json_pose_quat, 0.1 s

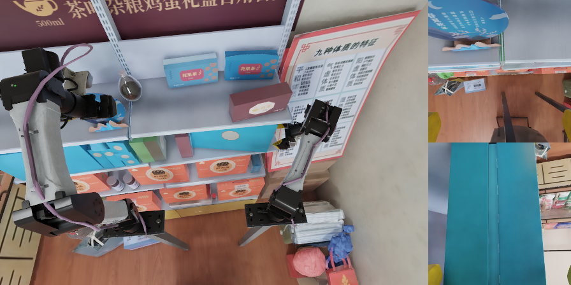R 391 -354 121, 10 80 -59, -99 16 5, 94. L 274 299 556, 44 0 -90, 4 -100 2, 94. Camera -141 -37 1093, 47 -2 -88, -7 -100 -2
{"right": {"position": [0.391, -0.354, 0.121], "rotation": [0.329, -0.568, 0.689, 0.308], "gripper": 0.094}, "left": {"position": [0.274, 0.299, 0.556], "rotation": [0.004, 0.973, 0.020, 0.228], "gripper": 0.094}}

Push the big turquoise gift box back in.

{"right": {"position": [0.398, -0.357, 0.131], "rotation": [0.336, -0.572, 0.687, 0.296]}, "left": {"position": [0.274, 0.298, 0.556], "rotation": [0.004, 0.973, 0.019, 0.229]}}
